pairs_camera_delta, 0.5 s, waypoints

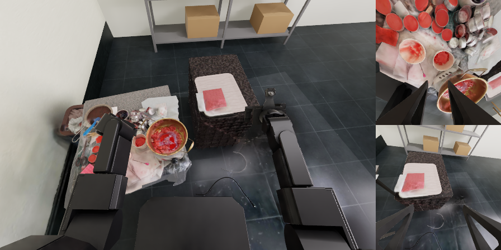R 302 -73 642, 8 -45 89, 99 -7 -13, 99. L -242 62 648, 9 36 93, 44 -85 29, 39. Base. Camera 730, 0 -50 -87

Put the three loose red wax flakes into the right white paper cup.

done
